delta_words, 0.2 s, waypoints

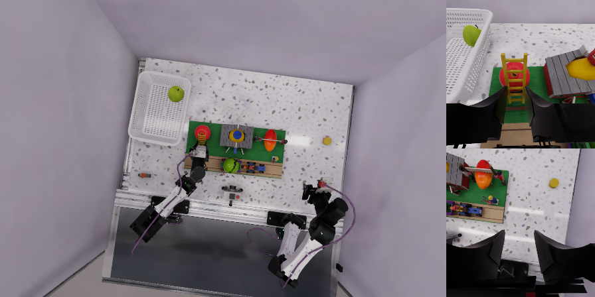R 377 1193 -116, -3 66 75, 100 1 2, 56. L -113 1319 76, 11 25 96, 99 0 -11, 35. Camera 1429, -1 100 4, 100 1 0

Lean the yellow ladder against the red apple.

R right 0 tipaway 0 close 1 L left 4 down 5 near 1 tipaway 1 ccw 1 close 11
